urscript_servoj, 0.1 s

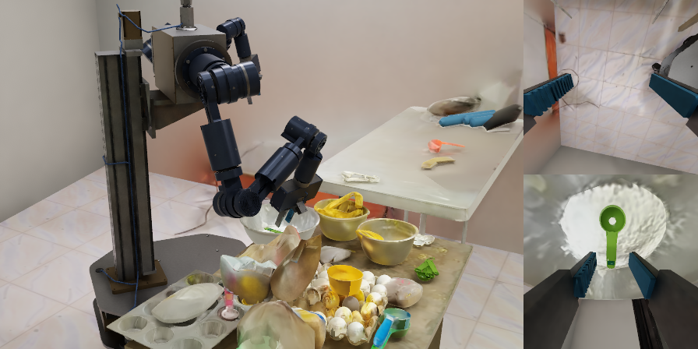R joints 99 -72 73 117 50 -115 -75, 258 -357 87, -17 38 -91, -92 -40 1, 39. L joints -127 -60 123 -134 -49 129 -18, 460 434 289, 23 2 -97, -65 -74 -17, 92. Torso joints 491. Base. Head -44 53. Camera -428 -1930 863, 34 88 -34, 93 -36 0
servoj([1.7248, -1.2552, 1.2795, 2.0363, 0.8707, -2.0056, -1.3101]) # right
rq_move(148) # right
servoj([-2.2238, -1.0509, 2.1524, -2.3329, -0.8604, 2.2457, -0.3102]) # left
rq_move(1) # left
set_torso([0.491])
set_base([0.000, 0.000, 0.0000])
set_head([-0.7657, 0.9227])

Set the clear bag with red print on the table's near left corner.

servoj([1.8188, -1.2413, 1.3441, 2.1083, 0.9914, -2.1414, -1.1683]) # right
rq_move(151) # right
set_base([0.000, 0.000, -0.0003])
